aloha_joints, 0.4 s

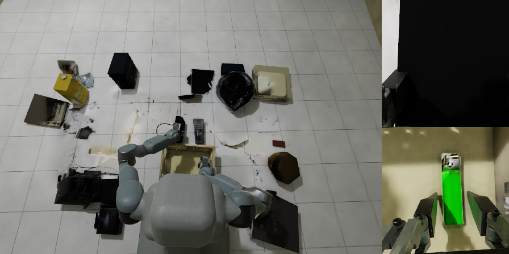R joints -59 54 -36 98 76 -12 57, 273 -125 21, 37 -1 -93, -3 -100 0, 36. L joints 19 -66 58 -62 -94 19 -35, 542 94 24, 43 -7 -90, -15 -99 0, 76. Camera 77 -9 1464, 33 0 -94, 4 -100 2
[0.332, -1.159, 1.014, -1.085, -1.633, 0.338, -0.608, 0.75, -1.035, 0.935, -0.635, 1.708, 1.323, -0.213, 0.993, 0.36]

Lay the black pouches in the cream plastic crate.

[0.329, -1.160, 1.012, -1.086, -1.634, 0.340, -0.610, 0.34, -1.035, 0.934, -0.636, 1.708, 1.323, -0.213, 0.993, 0.37]
